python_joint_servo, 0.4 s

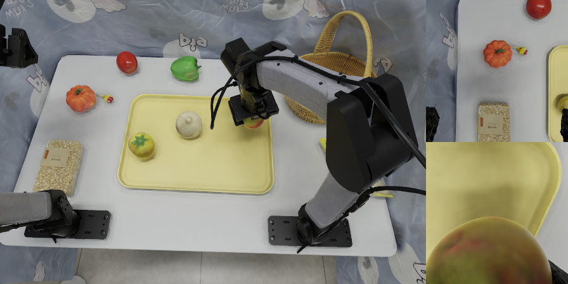R joints 31 99 70 -58 9 13, 284 -161 83, 12 -12 -99, 28 -95 15, 66. L joints 12 76 98 -85 5 11, 270 343 316, 46 1 -89, -1 -100 -2, 94. Camera -94 -63 724, 43 1 -90, 3 -100 0
right.servo_j([0.534, 1.726, 1.225, -1.020, 0.161, 0.232])
right.gripper.move(0.066)
left.servo_j([0.206, 1.333, 1.715, -1.477, 0.088, 0.199])
left.gripper.move(0.094)

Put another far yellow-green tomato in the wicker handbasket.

right.servo_j([0.469, 1.718, 1.342, -1.124, 0.204, 0.403])
right.gripper.move(0.060)
